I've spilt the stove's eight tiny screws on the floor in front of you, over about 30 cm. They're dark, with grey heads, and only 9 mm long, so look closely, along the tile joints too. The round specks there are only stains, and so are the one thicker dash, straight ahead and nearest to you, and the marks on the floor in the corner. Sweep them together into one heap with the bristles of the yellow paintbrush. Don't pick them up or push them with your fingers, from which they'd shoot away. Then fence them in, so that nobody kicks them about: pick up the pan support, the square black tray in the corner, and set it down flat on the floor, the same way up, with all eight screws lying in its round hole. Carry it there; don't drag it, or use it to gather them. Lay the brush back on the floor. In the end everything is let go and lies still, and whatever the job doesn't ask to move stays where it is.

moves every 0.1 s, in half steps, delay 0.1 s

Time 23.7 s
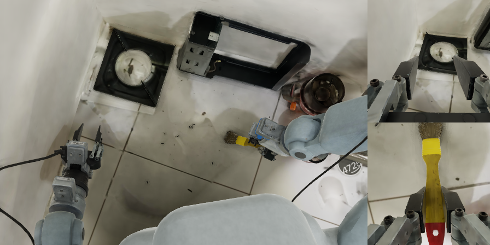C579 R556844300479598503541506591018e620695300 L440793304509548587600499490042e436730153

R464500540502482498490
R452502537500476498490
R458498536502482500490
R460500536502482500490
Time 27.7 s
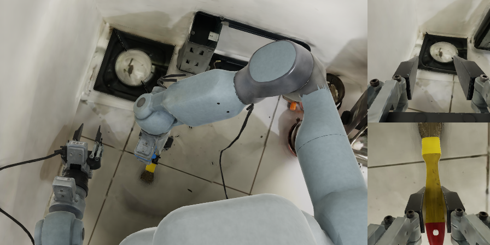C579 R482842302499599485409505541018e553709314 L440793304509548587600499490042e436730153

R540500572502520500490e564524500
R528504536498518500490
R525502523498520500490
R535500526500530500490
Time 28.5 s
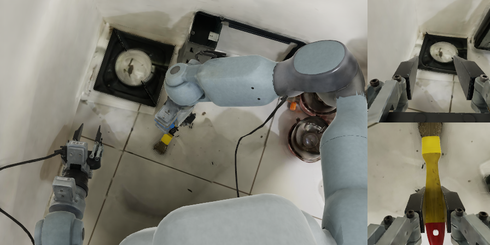C579 R499843320495599487427505568018e574713313 L440793304509548587600499490042e436730153

R559500519500534502490
R567500520498534500490
R567500520498530500490
R561502517500526500490
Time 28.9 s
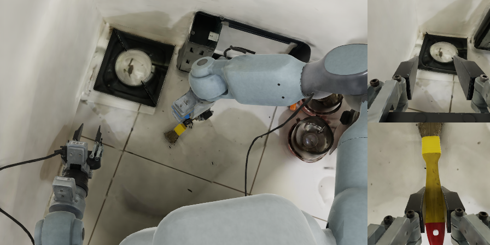C579 R514842325492599489448505585018e588713310 L440793304509548587600499490042e436730153

R542502508500516500490
R532500504498510500490
R530500506500510502490
R532502510500510500490
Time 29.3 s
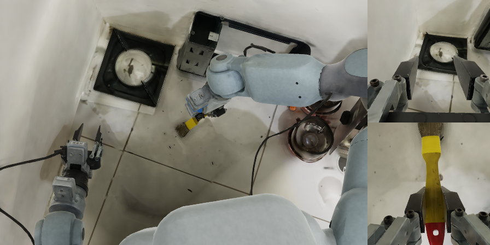C579 R523842327490599490456505590018e595712308 L440793304509548587600499490042e436730153

R526502503498508500490e514488501
R508482500e508478506
R506464502
R498472498
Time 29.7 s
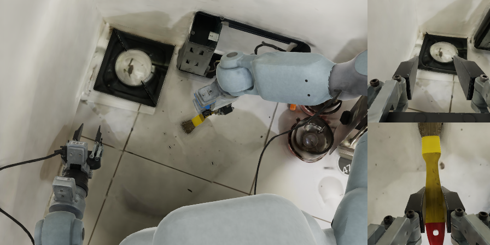C579 R526840328490599490460505591018e599710308 L440793304509548587600499490042e436730153

R498490496
hold
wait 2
R477498481502494496490
R452498463504486492490
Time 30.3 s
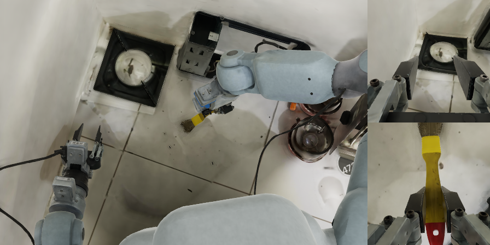C579 R526838327492599491460505591018e597709309 L440793304509548587600499490042e436730153

R437496452504482494490
R440494455504484494490
R446496457504484492490e435494520
R440494455504482494490e429490522
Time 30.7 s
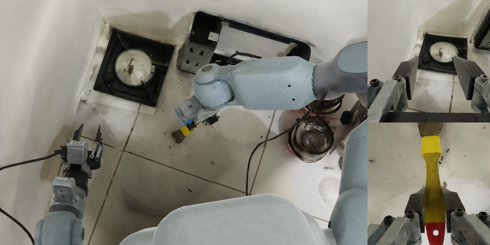C579 R513837318497600493450505586018e587710312 L440793304509548587600499490042e436730153

R444496459504482494490
R446498457504484494490
R444496457506484494490
R469510482504482496490
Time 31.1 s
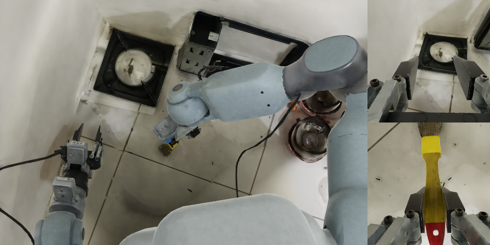C579 R501836309502600495442505581018e574708315 L440793304509548587600499490042e436730153

R495524518504478498490
R522524535502490498490
R524512533
R534504538
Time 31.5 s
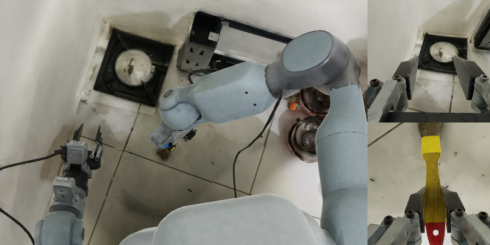C579 R502839312502600496434504575018e568705317 L440793304509548587600499490042e436730153

R545504549
R549502551
R549500551
R549500549502502498490
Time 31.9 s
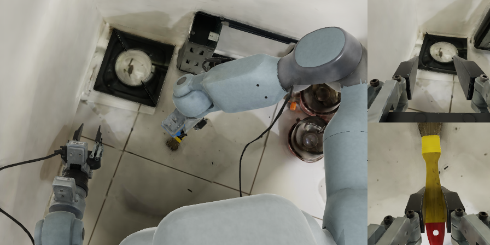C579 R510840320502600496434504575018e573703317 L440793304509548587600499490042e436730153

R551500549
R548502543500504500490
R548502543
R527484526
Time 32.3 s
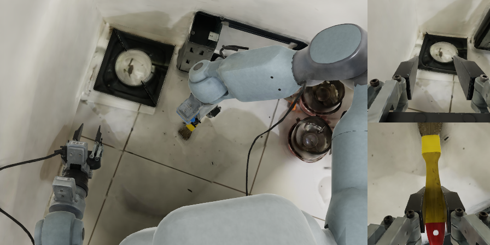C579 R520840329502600496436505577018e579699317 L440793304509548587600499490042e436730153

R507468510
R511476481500516502490
R528492459498534502490
R539504444498538502490
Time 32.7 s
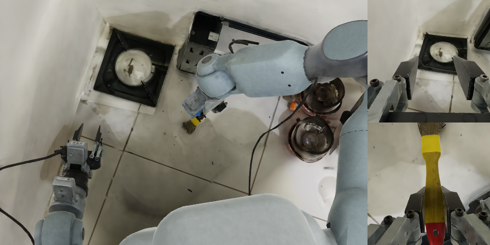C579 R526836328502600497446504584018e586698316 L440793304509548587600499490042e436730153

R531504438498536504490
R527502437496536504490
R529504440496536504490e535494490
R525504439498538506490e508466506
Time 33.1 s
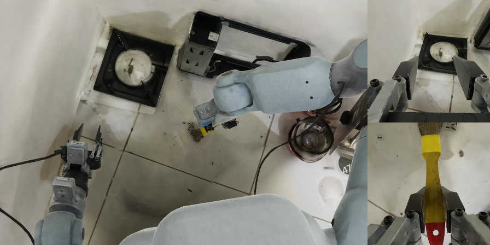C579 R532837315498600494472505596018e598701312 L440793304509548587600499490042e436730153

R533502444502534502490
R533502442500534502490
R530502436498536502490
R526504435498536502490e533510482
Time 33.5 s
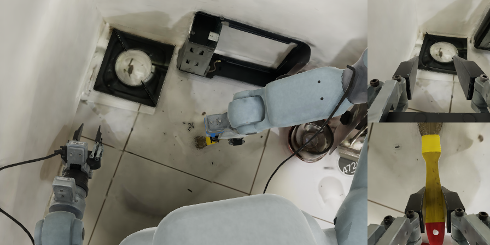C579 R539837304495600496500504600018e603699310 L440793304509548587600499490042e436730153

R522504433500534504490
R520504433500536504490
R516504431498538504490e531520476
R508502434500538506490e515512487
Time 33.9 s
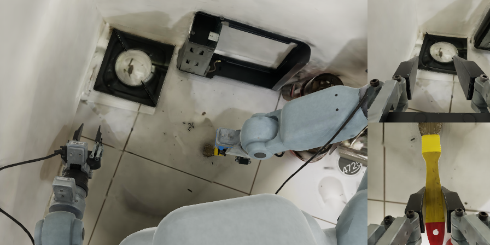C579 R543838290492600497527505596018e611703304 L440793304509548587600499490042e436730153

R511502439502536504490
R514504433500536502490
R510504432498536504490e515526479
R502502436500538504490e509526482
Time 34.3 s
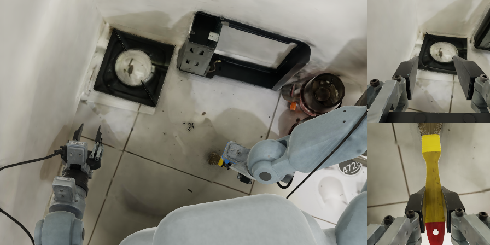C579 R545839278489599501552505586018e615708299 L440793304509548587600499490042e436730153

R505502438502538502490
R502504432500536504490
R499502438500538504490
R496512456500530502490
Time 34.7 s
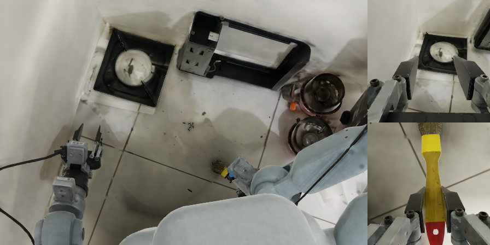C579 R546840267489599505570504571018e617714295 L440793304509548587600499490042e436730153

R494522470498522500490
R480520499500518500490
R467512518502516500490
R452504537502518502490
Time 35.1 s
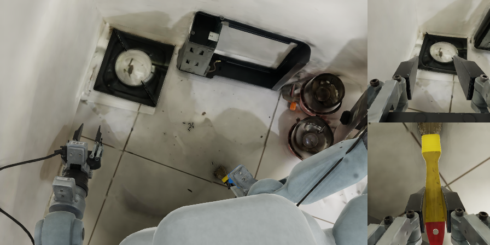C579 R542843263490599507582505558018e615721292 L440793304509548587600499490042e436730153

R445502545500520502490
R445502555502520500490
R447502557502518500490
R451502559502514500490
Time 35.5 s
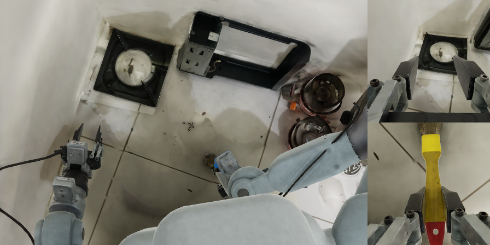C579 R531843271490599507589505546018e609724294 L440793304509548587600499490042e436730153

R454500564502512500490
R460500566502510500490
R467500562502506500490
R476500545
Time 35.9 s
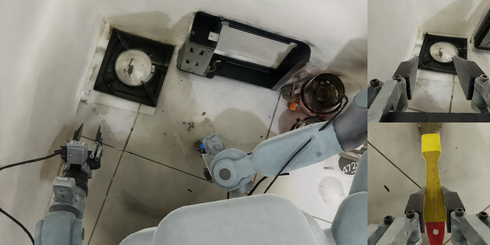C579 R524843282491599508592505540018e604725297 L440793304509548587600499490042e436730153

R480500537502502500490
R482500531
R484500531
R486500527
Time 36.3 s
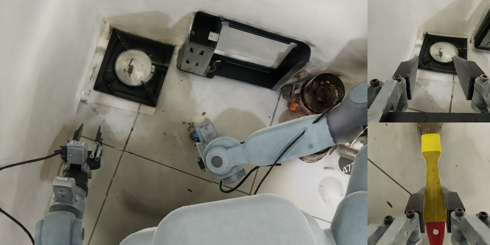C579 R520843288491599509592505539018e601725299 L440793304509548587600499490042e436730153

R489500519
R493486510
R496474502e510496499
R498478500
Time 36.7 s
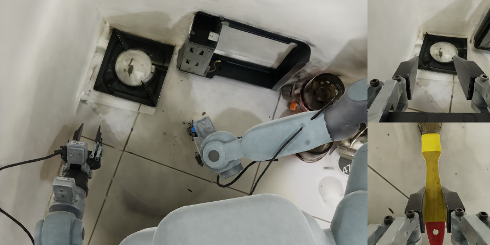C579 R519841290491599509592505539018e600724299 L440793304509548587600499490042e436730153

R498492500
hold
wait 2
R517508479508486504490
R534514458516472509490
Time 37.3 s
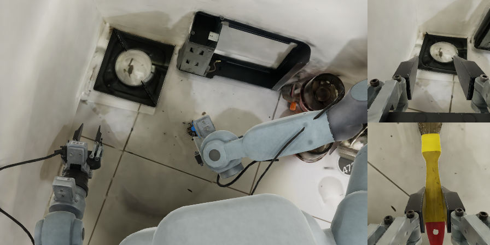C579 R519840291490599511591505541018e602724299 L440793304509548587600499490042e436730153

R550520433514466509490
R546518434513466511490
R543518446513468513490 L513520517498502500500
R545522446511468511490 L528540536494504502500
